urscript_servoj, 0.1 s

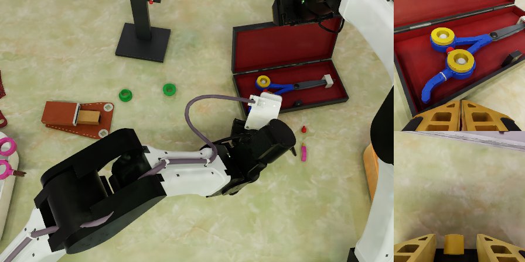R joints 8 125 111 -42 -2 -3, 553 -230 135, 55 10 -83, 19 -98 0, 35. L joints -64 135 84 16 -33 -28, 347 -174 30, 80 -36 -48, -35 -93 12, 2. Camera 2 3 707, 42 -4 -91, -2 -100 4
servoj([0.1326, 2.1777, 1.9340, -0.7299, -0.0376, -0.0583]) # right
rq_move(159) # right
servoj([-1.1203, 2.3572, 1.4678, 0.2875, -0.5778, -0.4921]) # left
rq_move(250) # left

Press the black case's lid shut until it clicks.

rq_move(156) # right
servoj([-1.1203, 2.3764, 1.4626, 0.3078, -0.5789, -0.4899]) # left
rq_move(252) # left
